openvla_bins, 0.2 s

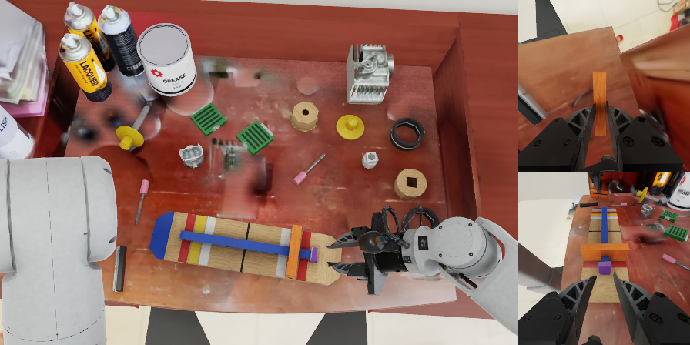R 140 159 910, -72 16 67, 15 -91 38, 34. L -373 125 964, -20 27 94, -87 -50 -4, 18. Camera 972, 0 -38 -93

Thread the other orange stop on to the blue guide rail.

128 128 128 128 128 128 106 128 127 128 128 128 128 0
